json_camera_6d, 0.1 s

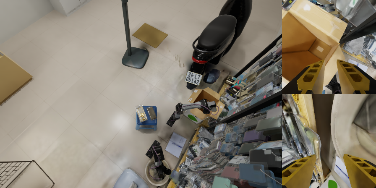R 304 873 1581, 71 51 49, -58 3 81, 65. L 737 191 1558, 48 41 78, -9 90 -42, 28. Camera 1801, 0 -42 -91
{"right": {"position": [0.304, 0.873, 1.581], "rotation": [-0.401, 0.858, -0.321, -0.584, 0.031, 0.811], "gripper": 0.065}, "left": {"position": [0.737, 0.191, 1.558], "rotation": [0.873, -0.136, -0.468, -0.087, 0.902, -0.423], "gripper": 0.028}}

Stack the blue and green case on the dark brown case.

{"right": {"position": [0.322, 0.880, 1.561], "rotation": [-0.416, 0.849, -0.326, -0.444, 0.123, 0.887], "gripper": 0.061}, "left": {"position": [0.737, 0.191, 1.558], "rotation": [0.873, -0.136, -0.468, -0.087, 0.902, -0.423], "gripper": 0.028}}
